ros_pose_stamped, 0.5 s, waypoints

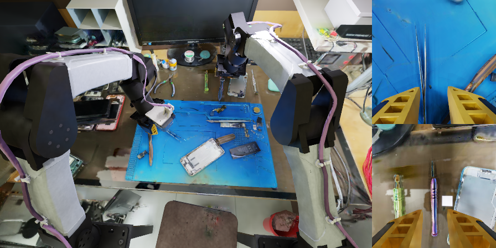R 566 -98 39, 38 10 -92, 0 -99 -11, 27. L 329 128 23, -28 -33 -90, -83 55 5, 30. Camera 59 3 546, 48 6 -87, 7 -100 -3
right_pose: {position: {x: 0.5664, y: -0.0981, z: 0.0388}, orientation: {x: -0.979, y: 0.012, z: -0.194, w: 0.056}}
right_gripper: {position: 0.0269}
left_pose: {position: {x: 0.3288, y: 0.1278, z: 0.0229}, orientation: {x: 0.465, y: -0.857, z: 0.083, w: 0.206}}
left_gripper: {position: 0.0299}

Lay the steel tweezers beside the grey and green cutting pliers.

right_pose: {position: {x: 0.6037, y: -0.1280, z: 0.0866}, orientation: {x: -0.947, y: -0.102, z: -0.294, w: 0.080}}
right_gripper: {position: 0.0417}
left_pose: {position: {x: 0.3391, y: 0.1213, z: 0.0101}, orientation: {x: 0.465, y: -0.858, z: 0.105, w: 0.189}}
left_gripper: {position: 0.0281}
